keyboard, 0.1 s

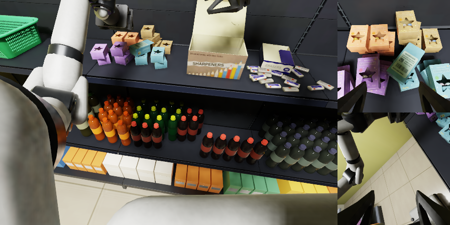R 106 118 498, -86 51 -5, 38 70 60, 52. L -164 224 641, 14 62 77, 98 0 -18, 65. Base. Camera 386, 0 73 69, 100 0 0

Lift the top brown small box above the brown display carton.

R> x1 L> x1 B 4 -3 0.2
